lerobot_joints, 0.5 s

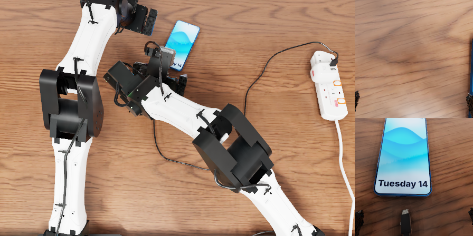R joints 48 141 107 -35 49 56, 452 55 48, 72 -34 -60, -36 -93 10, 95. L joints -8 146 133 -47 6 9, 600 147 84, 47 -17 -87, -33 -95 1, 94. Camera 23 25 889, 34 0 -94, 1 -100 0
{"right_j1.pos": 47.6, "right_j2.pos": 140.7, "right_j3.pos": 107.4, "right_j4.pos": -34.7, "right_j5.pos": 49.5, "right_j6.pos": 56.3, "right_grip.pos": 99, "left_j1.pos": -8.4, "left_j2.pos": 145.5, "left_j3.pos": 132.5, "left_j4.pos": -47.3, "left_j5.pos": 6.3, "left_j6.pos": 8.8, "left_grip.pos": 99}

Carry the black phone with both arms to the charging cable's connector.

{"right_j1.pos": 50.0, "right_j2.pos": 137.2, "right_j3.pos": 107.7, "right_j4.pos": -38.1, "right_j5.pos": 52.0, "right_j6.pos": 60.1, "right_grip.pos": 100, "left_j1.pos": -4.5, "left_j2.pos": 139.1, "left_j3.pos": 127.8, "left_j4.pos": -46.9, "left_j5.pos": 10.1, "left_j6.pos": 14.0, "left_grip.pos": 100}
